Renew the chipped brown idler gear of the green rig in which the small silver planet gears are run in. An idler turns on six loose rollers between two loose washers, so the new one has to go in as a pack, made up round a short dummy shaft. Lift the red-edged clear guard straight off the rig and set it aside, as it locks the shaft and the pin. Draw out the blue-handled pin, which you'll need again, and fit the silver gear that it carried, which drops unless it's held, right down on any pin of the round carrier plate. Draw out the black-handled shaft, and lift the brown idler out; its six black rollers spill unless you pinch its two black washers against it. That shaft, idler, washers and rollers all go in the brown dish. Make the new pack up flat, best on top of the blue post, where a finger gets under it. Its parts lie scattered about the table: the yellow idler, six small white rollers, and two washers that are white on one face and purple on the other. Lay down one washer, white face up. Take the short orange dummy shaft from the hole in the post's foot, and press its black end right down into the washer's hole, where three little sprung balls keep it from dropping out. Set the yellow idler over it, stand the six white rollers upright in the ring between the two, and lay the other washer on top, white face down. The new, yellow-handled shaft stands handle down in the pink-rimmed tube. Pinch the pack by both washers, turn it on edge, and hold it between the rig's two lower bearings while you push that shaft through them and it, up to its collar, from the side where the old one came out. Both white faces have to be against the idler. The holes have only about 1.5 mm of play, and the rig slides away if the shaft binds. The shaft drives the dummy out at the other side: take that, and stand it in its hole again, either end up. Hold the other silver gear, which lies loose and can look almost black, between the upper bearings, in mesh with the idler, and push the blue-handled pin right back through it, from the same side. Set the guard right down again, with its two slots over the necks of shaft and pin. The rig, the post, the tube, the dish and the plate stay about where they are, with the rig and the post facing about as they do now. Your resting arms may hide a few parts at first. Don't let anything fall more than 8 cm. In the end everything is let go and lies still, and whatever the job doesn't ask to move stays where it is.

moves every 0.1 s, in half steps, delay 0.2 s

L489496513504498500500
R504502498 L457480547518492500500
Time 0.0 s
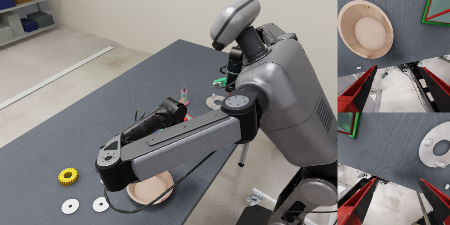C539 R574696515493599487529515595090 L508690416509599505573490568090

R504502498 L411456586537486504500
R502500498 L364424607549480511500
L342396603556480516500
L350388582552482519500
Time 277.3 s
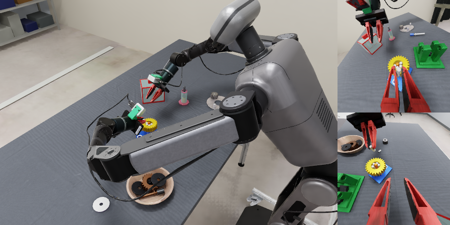C539 R476689511440558445428491569029 L471692476552545572570526433009

L510504515499496488491
L531512545498486460491
L550522569495478438491
L549528561494484446491
L533520531497494472491
L513508511499498492491
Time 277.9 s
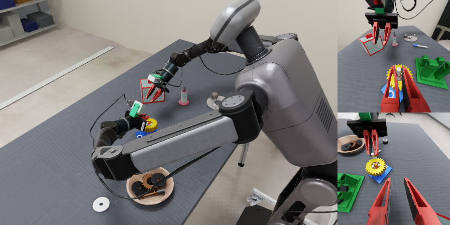C539 R476689511440558445428491569029 L476694484554532578581505442009

hold
hold
hold
hold
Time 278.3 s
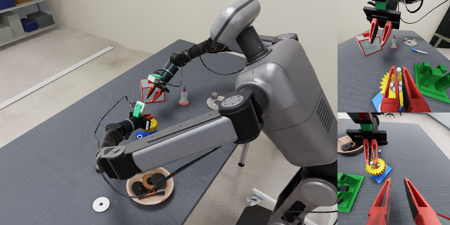C539 R476689511440558445428491569029 L479696487555528578582498443009

L500502498
L500504496
L498504496
L500506496
L500508498
L500508498498502500491
L500508498
L500506498
L502504500
hold
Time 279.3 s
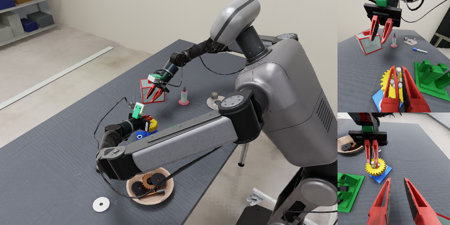C539 R476689511440558445428491569029 L478697487555529578582497443009

L504500502
L504500502
hold
hold
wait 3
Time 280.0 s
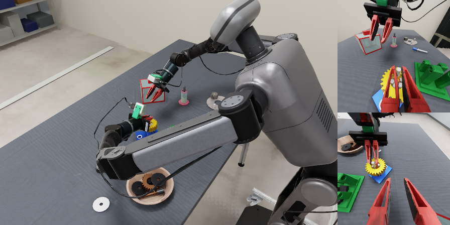C539 R476689511440558445428491569029 L478697487555529578582497443009

hold
L500502500
L500504500
L500506500
L500508500502500498491
L500506500
L500506500
L500504500
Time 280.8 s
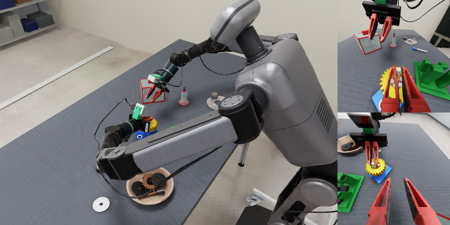C539 R476689511440558445428491569029 L478698487556528578582497443009

L500504500
L500504500
L498504502
L498504502
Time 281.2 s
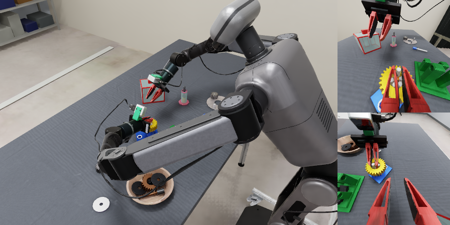C539 R476689511440558445428491569029 L478700486556528578582497443009

L500504500
L500504500
L498504500
L498504500
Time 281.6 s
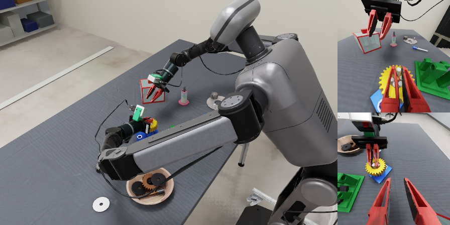C539 R476689511440558445428491569029 L478700487556528578582497443009

hold
hold
hold
hold
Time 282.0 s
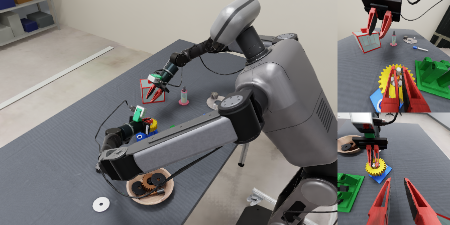C539 R476689511440558445428491569029 L478701487556528578582497443009

hold
L500504498
L499506494498498500491
L500506496498498500514
L500502496500500500509
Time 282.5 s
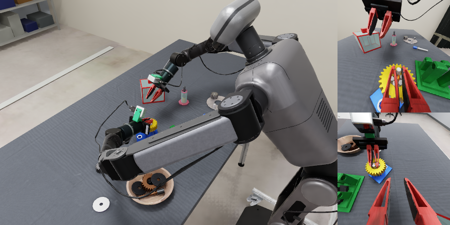C539 R476689511440558445428491569029 L478701486556528578582497443009

L498502498500500500506
hold
hold
hold
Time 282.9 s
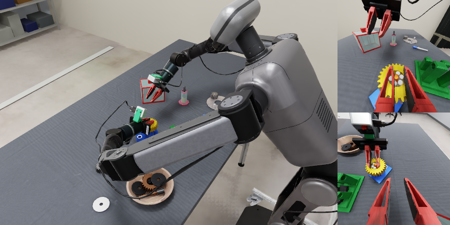C539 R476689511440558445428491569029 L479702486556528578582497443018

L498488498500500500512
L498476500500500500512
L498468500500500502507
L494470501
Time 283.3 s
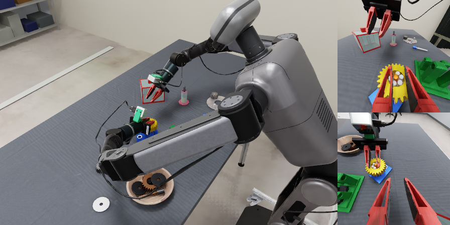C539 R476689511440558445428491569029 L479700486556528578582495442029

L492482499
L492492499
L496496498
L496498500
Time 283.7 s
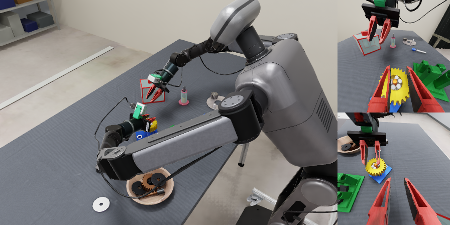C539 R476689511440558445428491569029 L479697486556528578582497442029

L496498500
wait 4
L500498498498502502500
L503496494497508506500
L507494487493514513500
L506496481488522521500
L497496476485526528500
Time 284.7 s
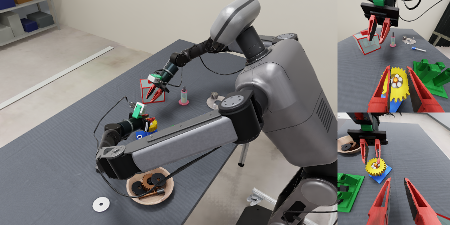C539 R476689511440558445428491569029 L479697485558533574579499439029

L483498474481524534500
L473500473478522537500
L461502472476518539500
L451500475478512539500
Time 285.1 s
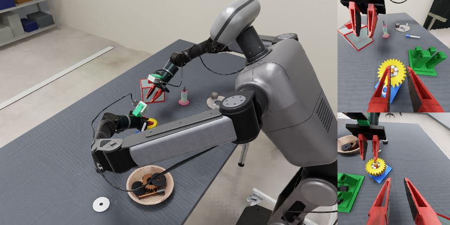C539 R476689511440558445428491569029 L477698480560553560569504428029

L452496479481508534500
L458494484485504528500
L471494491490502517500
L490496497497502506500
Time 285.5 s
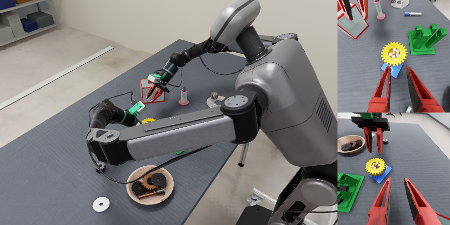C539 R476689511440558445428491569029 L468699474548574546562508422029

hold
hold
hold
hold
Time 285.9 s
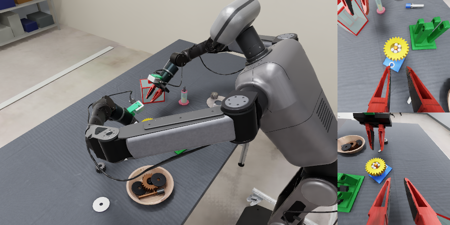C539 R476689511440558445428491569029 L465698473545578544561509422029

L502506496498504502500
L507516487493508507500
L509530475489514513500
L514542462484522520500
L513554450481528526500
L508556447479530530500
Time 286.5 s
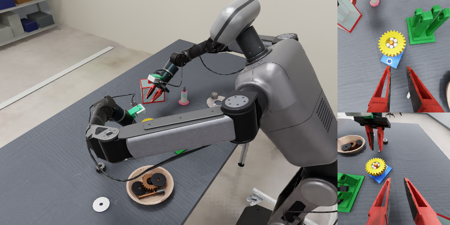C539 R476689511440558445428491569029 L465703468540585534553509416029

L502556445478530535500
L493550448476530539500
L485542453478528541500
L480532462482526540500
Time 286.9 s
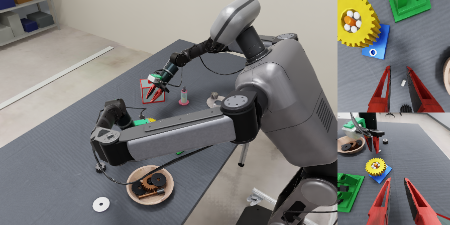C539 R476689511440558445428491569029 L464713458523596515535506406029

L477522468484524540500
L474512479488520537500
L477504488491516533500
L483500492493510529500
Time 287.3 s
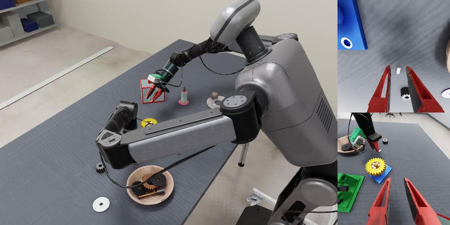C539 R476689511440558445428491569029 L457718450494600501516502401029

L489500495496508521500
L498502500497506510500
hold
L504502502
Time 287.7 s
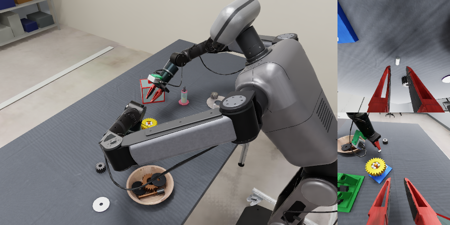C539 R476689511440558445428491569029 L452718448475597497510500400029

L504502502
L504502502
hold
hold
hold
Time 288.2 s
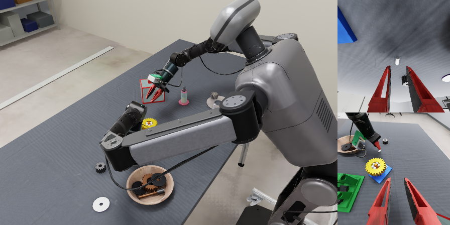C539 R476689511440558445428491569029 L453718448475597497509499400029

hold
L498518500
L496552502502502500500
L498564500
L504544496
L504516498
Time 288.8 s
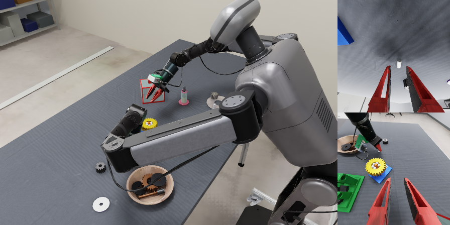C539 R476689511440558445428491569029 L452723449474596498508500400029

hold
hold
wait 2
L498500500500502500470
L498500502500502500470
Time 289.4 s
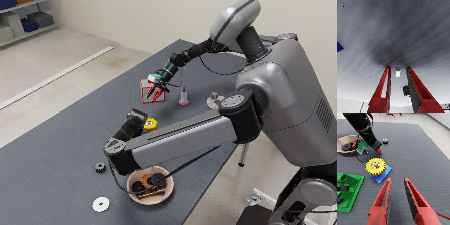C539 R476689511440558445428491569029 L452727448475597498508500400029

L498500500500500502484
L500500500500500500492
L502500500500500500492
L502500500500500500492
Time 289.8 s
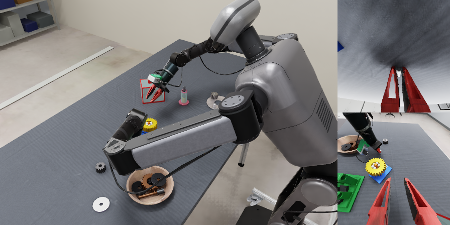C539 R476689511440558445428491569029 L452727449474597498507500400009

L500488498
L500476496
L498468496500498500492
L491470495
L491482495
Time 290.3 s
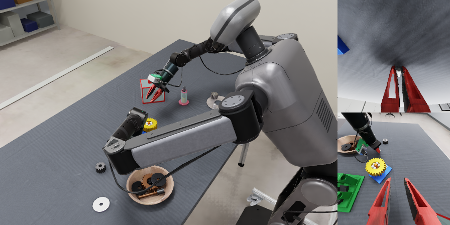C539 R476689511440558445428491569029 L453725449475597498506500400009

L496492496
L498496496
L498496496
L498496496
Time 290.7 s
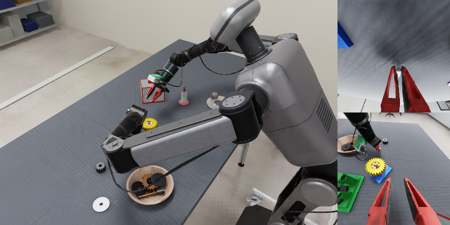C539 R476689511440558445428491569029 L453722449475597498507500400009

L498496496
L498498498
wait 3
L502500500500500498492
L506502501499500492492
L513502505500500484492
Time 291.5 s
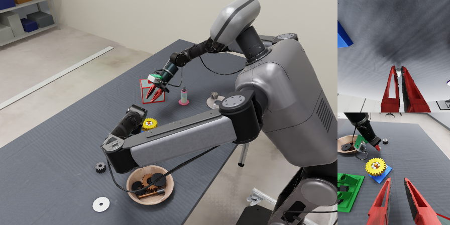C539 R476689511440558445428491569029 L453722449475597498507500400009

L519500508502498478492
L524494514505498473492
L528490521509498469492
L529482527512496465492
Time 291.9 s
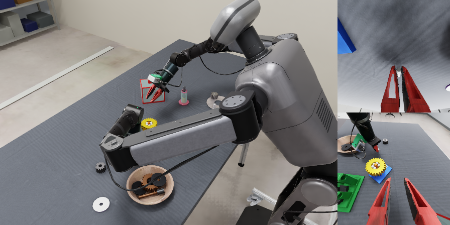C539 R476689511440558445428491569029 L457722449488599498508499400009

L528472533514492462491
L522462540518490462491
L519452548522488463491
L514444553524486465491
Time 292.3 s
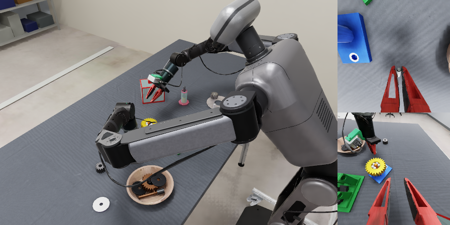C539 R476689511440558445428491569029 L465717456519598508513506401009

L506438556525484467491
L498436557525482471491
L492436555526484475491
L487440550522484480491
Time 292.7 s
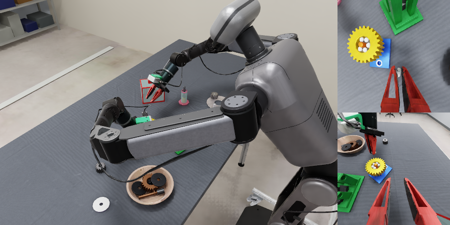C539 R476689511440558445428491569029 L468707465538589525525516404009

L484448540518486484491
L487460532515490488491
L490476519509492493491
L495490509
